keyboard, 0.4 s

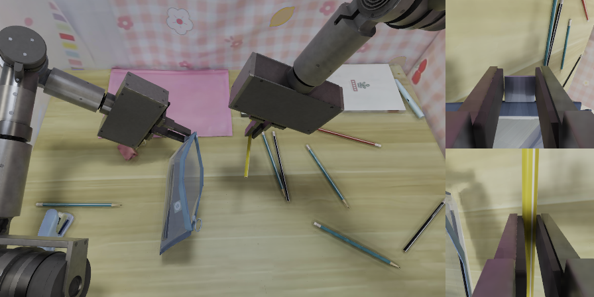R 66 427 280, -31 95 7, 94 32 -12, 6. L -79 501 319, 81 58 -4, 58 -80 17, 17. Camera 586, 2 87 49, 100 -2 0

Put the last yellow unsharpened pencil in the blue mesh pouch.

R> a20 r4 s2 i1 j1 x6 L> x17
